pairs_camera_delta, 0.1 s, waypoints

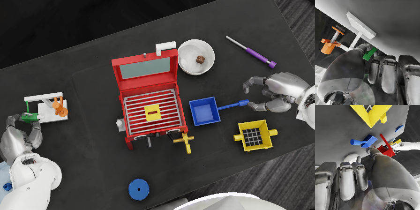R 274 -22 929, -61 30 73, 14 95 -28, 29, tips -52 -75 198, -46 -110 197, -24 -75 100, -4 -78 94, 14 -85 84. L -396 45 951, 5 -49 87, -99 -15 -2, 12, tips -41 87 193, -43 108 194, -22 76 100, -2 78 94, 15 87 84. Camera 964, 0 -31 -95

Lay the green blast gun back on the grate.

R: position x=+0 y=+0 z=+0 rotation rx=-0.2 ry=-0.1 rz=-0.5 grip=+1 thumb thumb_x=+0 thumb_y=+0 thumb_z=+0 index index_x=+0 index_y=+1 index_z=+0 little little_x=+0 little_y=+0 little_z=+0 | L: position x=+4 y=+16 z=-21 rotation rx=-3.6 ry=+2.1 rz=+7.6 grip=-12 thumb thumb_x=+0 thumb_y=+0 thumb_z=+0
